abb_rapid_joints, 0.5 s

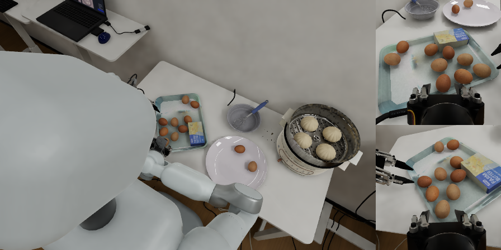R joints -17 78 -65 102 95 6 72, 366 166 70, 57 30 -77, 16 -95 -25, 59. L joints -3 -25 69 -77 -49 -2 42, 483 287 70, 23 -61 -76, -94 -35 0, 56. Camera 31 -186 1071, 42 26 -87, 53 -85 0
T_ROB_R: MoveAbsJ [-17.4,77.9,-64.9,102.1,95.1,6.4,72.4], vmax, fine, tool0;
T_ROB_R: g_MoveTo 59.0;
T_ROB_L: MoveAbsJ [-2.9,-24.8,69.2,-77.3,-48.6,-2.5,41.9], vmax, fine, tool0;
T_ROB_L: g_MoveTo 56.1;

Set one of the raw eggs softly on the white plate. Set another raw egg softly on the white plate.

T_ROB_R: MoveAbsJ [-19.9,80.1,-64.1,92.2,93.6,5.2,65.0], vmax, fine, tool0;
T_ROB_R: g_MoveTo 59.2;
T_ROB_L: MoveAbsJ [0.8,-30.9,69.9,-72.6,-48.7,-4.5,38.2], vmax, fine, tool0;
T_ROB_L: g_MoveTo 57.6;
